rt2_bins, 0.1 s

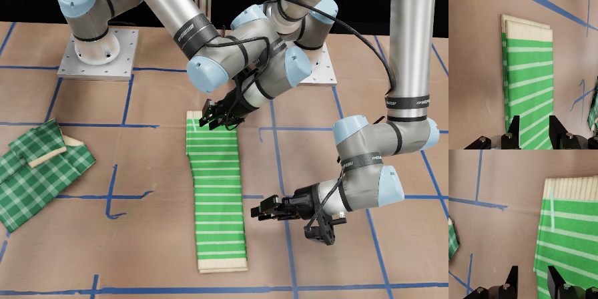R 373 18 108, -2 -62 -78, -13 78 -62, 32. L 627 149 74, -1 -77 -64, 0 -64 77, 32. Camera 860 6 810, -50 7 -86, 3 100 7

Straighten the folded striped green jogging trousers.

0 127 125 128 129 128 129 163 128 128 128 128 128 128 163
